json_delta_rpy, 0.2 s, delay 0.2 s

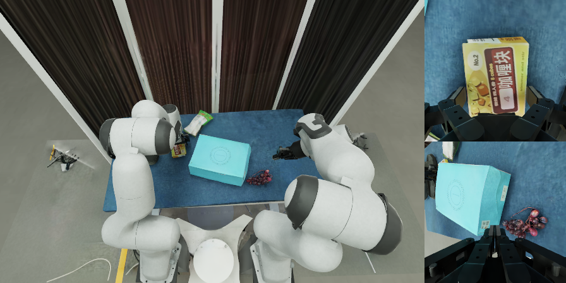R 369 -276 212, 11 60 -79, 2 -80 -60, 1. L 540 228 14, -1 0 -100, -20 98 0, 85. Camera -149 8 1164, 53 2 -85, 2 -100 0

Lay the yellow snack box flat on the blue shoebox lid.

{"right": {"grip": 0.00}, "left": {"position": {"x": 0.9, "y": 0.1, "z": -1.1}, "rotation": {"roll": 0.0, "pitch": 0.0, "yaw": 0.1}, "grip": 0.95}}
